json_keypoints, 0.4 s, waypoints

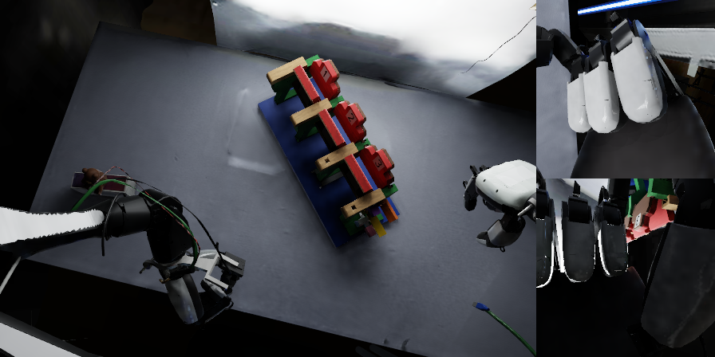R 384 -283 201, -42 46 -78, -89 -39 25, 44, tips 43 108 72, 47 38 78, 26 78 11, 41 75 -2, 54 74 -18. L 177 126 82, 36 -22 -91, -93 -6 -35, 29, tips 39 -98 75, 40 -43 78, 23 -72 15, 36 -75 1, 52 -72 -12. Camera 174 47 985, 24 6 -97, 25 -97 0
{"right": {"points": [435.1, -337.6, 294.7, 413.0, -270.0, 192.8, 355.8, -295.1, 209.0], "thumb": [42.8, 108.1, 72.4], "index": [47.3, 37.5, 78.4], "middle": [25.7, 77.5, 10.6], "ring": [41.0, 74.8, -2.4], "little": [54.0, 73.6, -18.2]}, "left": {"points": [134.1, 153.1, 190.6, 154.0, 124.9, 73.1, 199.5, 127.9, 90.2], "thumb": [39.4, -98.4, 75.4], "index": [39.8, -43.0, 78.0], "middle": [23.4, -72.4, 14.5], "ring": [36.4, -74.7, 0.7], "little": [52.5, -72.3, -11.7]}}

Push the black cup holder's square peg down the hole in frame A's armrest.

{"right": {"points": [435.3, -334.8, 294.8, 415.5, -266.0, 192.3, 353.2, -293.5, 210.0], "thumb": [42.8, 107.5, 72.4], "middle": [25.6, 77.5, 10.5]}, "left": {"points": [129.5, 64.5, 195.4, 208.6, 29.7, 111.5, 222.7, 37.8, 124.0]}}
